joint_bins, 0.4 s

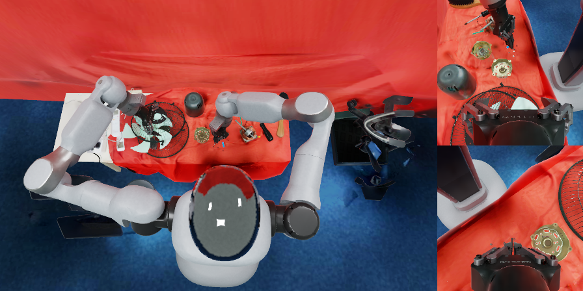R joints -153 -79 88 86 28 -4 -56, 372 42 53, -24 17 -96, 57 82 0, 4. L joints 12 -12 25 -102 -21 19 84, 389 271 208, -4 -47 -88, -100 9 0, 100. Camera -33 10 1287, 30 1 -95, 5 -100 0

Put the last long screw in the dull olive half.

126 136 131 123 141 107 134 0 128 128 128 128 128 128 128 249
